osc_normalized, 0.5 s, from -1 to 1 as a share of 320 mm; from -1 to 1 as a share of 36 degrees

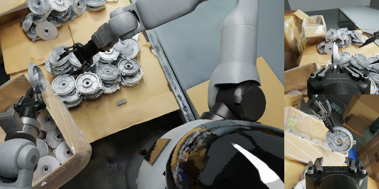R 541 -37 333, 46 74 -49, 85 -21 49, 63. L 560 83 349, 70 -51 -50, -61 -79 -4, 15. Camera 105 37 1026, 19 -24 -95, -79 -62 0

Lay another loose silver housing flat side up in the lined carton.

[-0.016, -0.043, -0.115, -0.355, 0.254, -0.005, -0.27, 0.089, 0.160, -0.032, 0.364, -0.161, -0.155, 1.00]
